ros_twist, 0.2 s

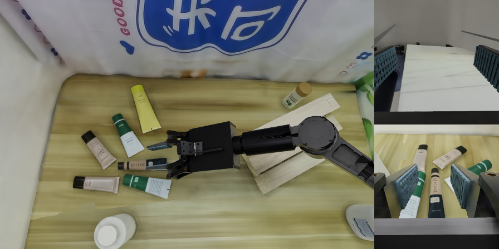R 532 13 123, 7 83 -56, 100 -8 0, 40. L 296 500 473, 27 2 -96, 96 0 27, 84. Camera 427 -28 665, 32 -8 -94, -11 -99 5

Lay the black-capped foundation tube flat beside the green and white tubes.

right_twist: {linear: {x: 0.005, y: -0.015, z: 0.040}, angular: {x: 0.00, y: 0.00, z: 0.00}}
right_gripper: {position: 0.041}
left_twist: {linear: {x: 0.000, y: 0.000, z: 0.000}, angular: {x: 0.00, y: 0.00, z: 0.00}}
left_gripper: {position: 0.084}
